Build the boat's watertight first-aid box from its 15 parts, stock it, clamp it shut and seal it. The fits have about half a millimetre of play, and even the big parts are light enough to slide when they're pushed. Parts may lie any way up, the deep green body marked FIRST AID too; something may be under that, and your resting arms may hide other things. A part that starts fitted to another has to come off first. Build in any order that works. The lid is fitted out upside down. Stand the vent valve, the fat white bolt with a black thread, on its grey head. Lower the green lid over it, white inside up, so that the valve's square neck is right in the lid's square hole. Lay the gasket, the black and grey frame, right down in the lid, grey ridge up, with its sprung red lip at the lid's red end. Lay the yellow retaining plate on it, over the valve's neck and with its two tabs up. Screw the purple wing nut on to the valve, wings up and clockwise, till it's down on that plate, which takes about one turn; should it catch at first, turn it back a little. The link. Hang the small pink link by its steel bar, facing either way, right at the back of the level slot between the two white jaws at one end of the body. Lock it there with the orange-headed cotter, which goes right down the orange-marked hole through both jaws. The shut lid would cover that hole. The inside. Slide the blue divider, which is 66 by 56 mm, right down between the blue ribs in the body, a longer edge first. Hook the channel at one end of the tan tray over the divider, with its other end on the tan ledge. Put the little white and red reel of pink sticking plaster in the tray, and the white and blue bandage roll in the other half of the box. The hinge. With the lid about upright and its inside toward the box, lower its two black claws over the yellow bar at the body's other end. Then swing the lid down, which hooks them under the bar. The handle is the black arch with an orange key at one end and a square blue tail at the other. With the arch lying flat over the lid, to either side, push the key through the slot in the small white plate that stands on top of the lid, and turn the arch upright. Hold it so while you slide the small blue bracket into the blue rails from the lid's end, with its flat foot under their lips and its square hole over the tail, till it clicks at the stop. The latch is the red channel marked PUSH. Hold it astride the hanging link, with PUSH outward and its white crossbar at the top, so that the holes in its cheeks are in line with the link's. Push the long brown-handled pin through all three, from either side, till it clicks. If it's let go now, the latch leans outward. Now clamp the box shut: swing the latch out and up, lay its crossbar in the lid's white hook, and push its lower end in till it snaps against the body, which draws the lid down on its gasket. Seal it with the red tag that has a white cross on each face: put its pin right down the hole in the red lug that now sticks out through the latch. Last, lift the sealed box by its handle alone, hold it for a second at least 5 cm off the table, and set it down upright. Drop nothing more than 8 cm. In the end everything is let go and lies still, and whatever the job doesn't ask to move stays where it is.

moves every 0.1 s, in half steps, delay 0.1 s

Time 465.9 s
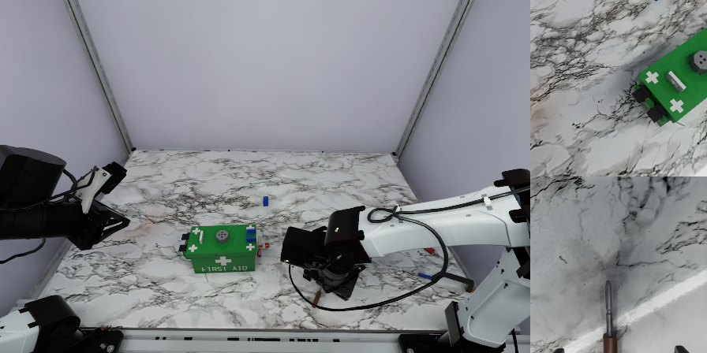C541 R544654328513594530587504451056 L431608338540571558583499444019

R599492543528506469500
R599490548532506471500
R597490551534504472500
R589492545531502473500
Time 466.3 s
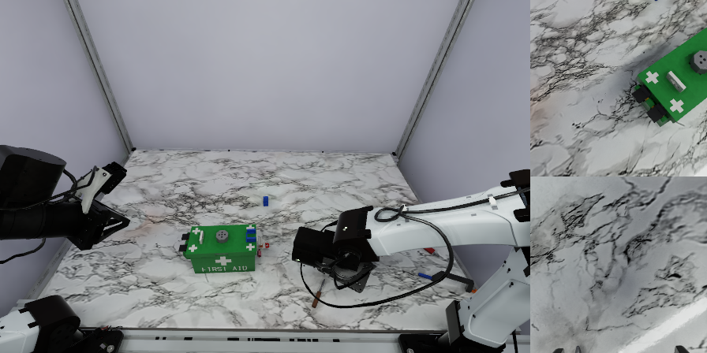C541 R555653335525588541585500447056 L431608338540571558583499444019

R589494551533502474500
R584496556534500474500
R576498550531500477500
R572500548533500478500
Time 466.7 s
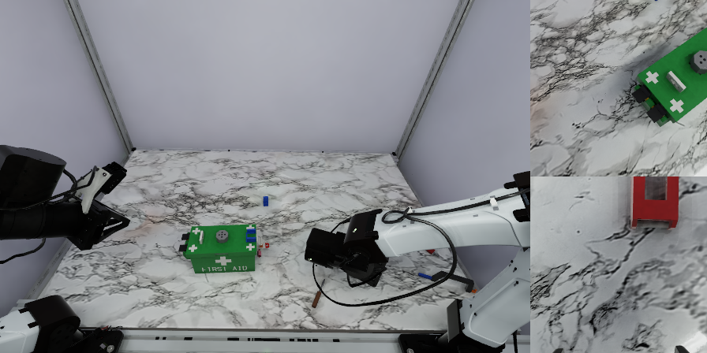C541 R567654341536578550583497444056 L431608338540571558583499444019

R561500545532498480500
R558504541529500481500
R551502538526500483500
R537498529521498488500
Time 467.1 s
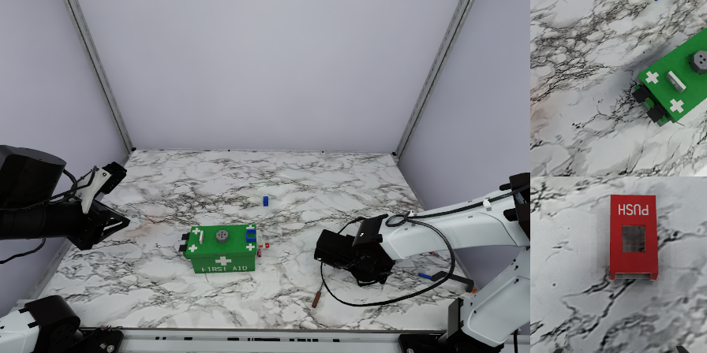C541 R575655347543569558582498443056 L431608338540571558583499444019

R533500523518498486500
R532502517515498487500
R532502517513500486500
R533506514511500486500
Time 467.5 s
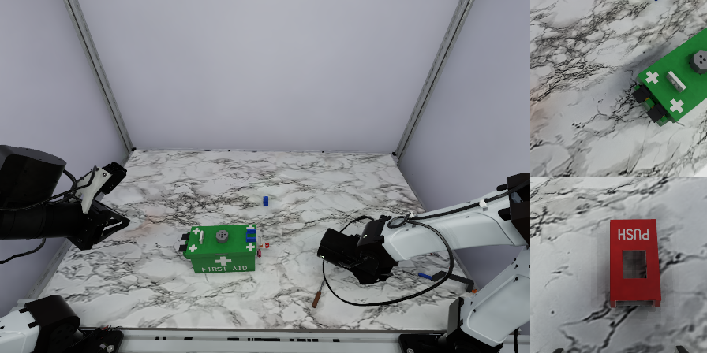C541 R578656350544564562582500442056 L431608338540571558583499444019

R534508512511500486500
R535510510511498486500
R533508509509500486500
R528504507508500488500
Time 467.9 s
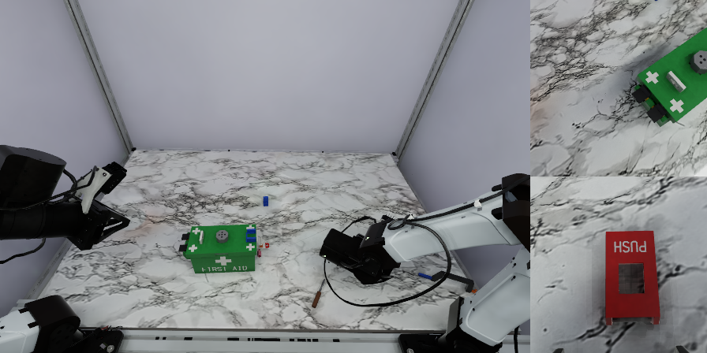C541 R580657352546561565581501442056 L431608338540571558583499444019

R522500504505500489500
R522500500503498488500
R523502498503498488500
R523502498503500488500
